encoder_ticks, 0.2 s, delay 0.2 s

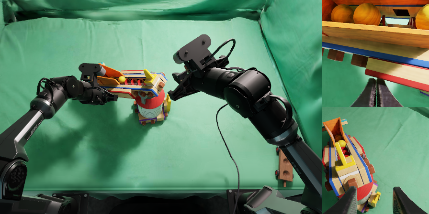R joints 36 81 -87 0 55 -3, 310 -67 327, 57 42 -70, 60 -80 1, 32. L joints -15 94 -62 -18 40 11, 350 164 106, 33 -35 -87, -25 -93 28, 0. Camera 0 0 851, 38 -2 -92, -2 -100 1
2462,2966,1055,2053,2675,2013,32,1873,3118,1348,1841,2502,2174,0

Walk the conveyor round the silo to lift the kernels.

2462,2966,1055,2053,2675,2013,31,1873,3119,1344,1838,2505,2175,0
